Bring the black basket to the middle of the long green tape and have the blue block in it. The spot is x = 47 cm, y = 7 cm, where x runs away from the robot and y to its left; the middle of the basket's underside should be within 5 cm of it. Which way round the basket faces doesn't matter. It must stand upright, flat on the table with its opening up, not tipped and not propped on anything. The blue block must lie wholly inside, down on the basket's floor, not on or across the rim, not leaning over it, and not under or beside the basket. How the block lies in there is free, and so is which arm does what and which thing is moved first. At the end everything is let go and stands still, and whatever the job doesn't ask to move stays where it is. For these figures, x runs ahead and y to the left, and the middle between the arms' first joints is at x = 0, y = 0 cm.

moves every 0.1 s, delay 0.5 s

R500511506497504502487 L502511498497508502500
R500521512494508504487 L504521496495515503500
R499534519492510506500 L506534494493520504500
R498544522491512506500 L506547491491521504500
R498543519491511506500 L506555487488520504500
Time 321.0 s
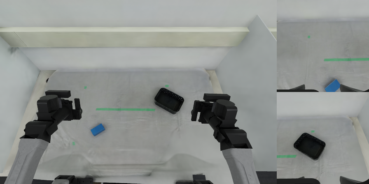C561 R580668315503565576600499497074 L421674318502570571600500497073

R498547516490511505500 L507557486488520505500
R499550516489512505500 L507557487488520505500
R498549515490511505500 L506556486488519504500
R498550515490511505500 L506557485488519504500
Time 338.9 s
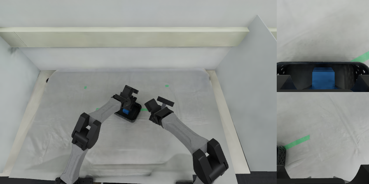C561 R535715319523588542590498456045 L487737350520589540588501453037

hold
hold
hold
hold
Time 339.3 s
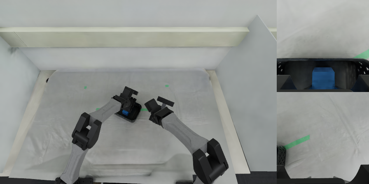C561 R535715319523588542590498456045 L485741347519591538588501453037

L500499500500500499528
L500499500500500499528
L500499500500500500526
L500498500501500500506
L501498501
L500498500
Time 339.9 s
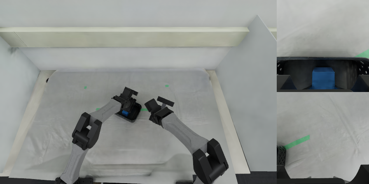C561 R535715319523588542590498456045 L485741347519591538589501454037

L500497501
L500497501
L499492498
L498486496
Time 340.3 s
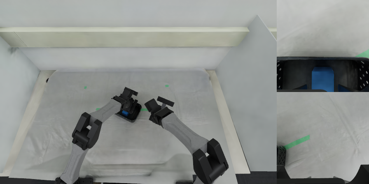C561 R535715319523588542590498456045 L485742347519591538589501454065

L497478493
L497466494
L496450492504500497500
L496440492506500496500
L484434486506500496500
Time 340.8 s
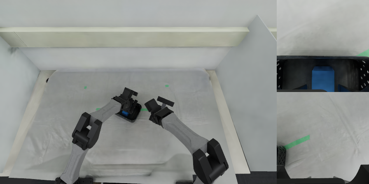C561 R535715319523588542590498456045 L485743347518591537589501454065

L472434482505500496500
L465446483504500497500
L464459490504500497500
L468471492503502498500
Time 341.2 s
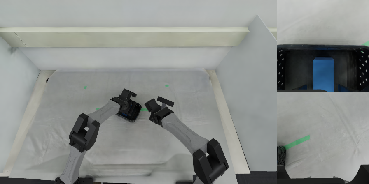C561 R535715319523588542590498456045 L482736342517592536589502454065

L476479491502503498500
L486482493502504497500
L490481496502504497500
L491480497503504497500
